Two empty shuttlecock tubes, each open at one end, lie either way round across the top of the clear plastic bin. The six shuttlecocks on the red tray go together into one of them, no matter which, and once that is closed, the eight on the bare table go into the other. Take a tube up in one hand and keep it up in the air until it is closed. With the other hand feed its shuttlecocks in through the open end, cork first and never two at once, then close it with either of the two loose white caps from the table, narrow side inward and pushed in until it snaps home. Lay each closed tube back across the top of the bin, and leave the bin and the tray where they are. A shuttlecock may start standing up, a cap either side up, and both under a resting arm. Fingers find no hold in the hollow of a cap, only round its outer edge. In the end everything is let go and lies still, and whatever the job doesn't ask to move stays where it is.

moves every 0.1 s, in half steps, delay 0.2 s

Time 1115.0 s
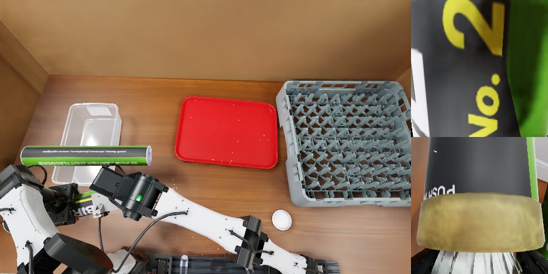C566 R449680283465591521474469591069 L403695276506600501485500599068

R512452497503498510500
R526430493501498512500
R550410491499496514500
R560386495499496522500
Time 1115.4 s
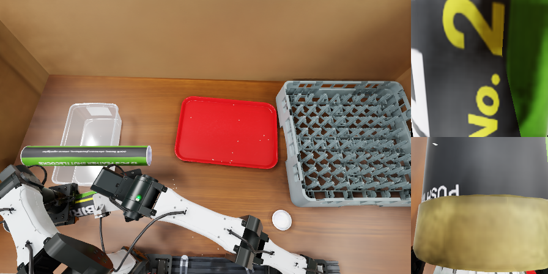C566 R450682283466592521474469592083 L403695276507600501485500599068

R546400498501496520500
R530430506501498514500
R514464507500498508500
R512482505
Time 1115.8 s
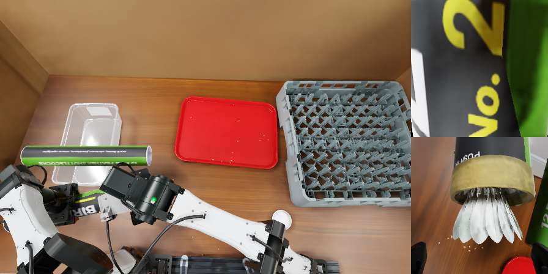C566 R456671280460589520474468591083 L403695276507600501485500599068

R512482507
R510478507
R508472508500502506500
R506472504500502506500
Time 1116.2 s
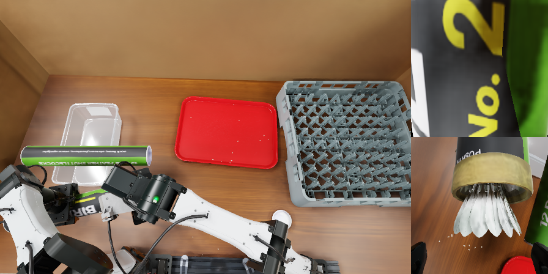C566 R456671280460590519473469591083 L403695276507600501485500599068

R504478500
R502486500
R500494500
hold
